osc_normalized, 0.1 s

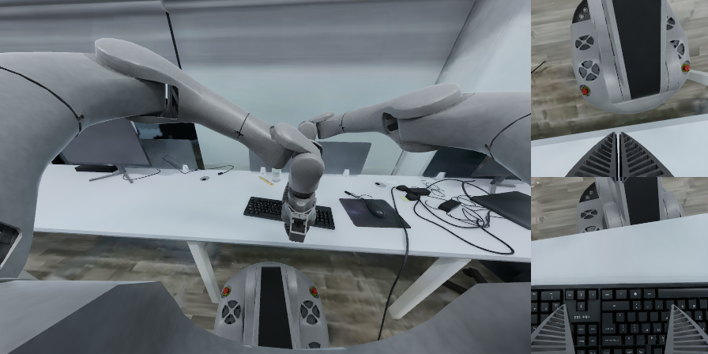R 289 -121 92, -10 2 -99, 23 97 0, 119. L 118 -80 91, 17 -4 -98, 23 97 0, 3. Base. Camera -238 25 557, 86 0 -51, 0 -100 0

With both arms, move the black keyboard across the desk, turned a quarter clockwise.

[0.000, 0.000, 0.000, 0.000, 0.000, 0.000, -0.98, 0.000, 0.000, 0.000, 0.000, 0.000, 0.000, 0.93, 0.031, 0.001, 0.001]
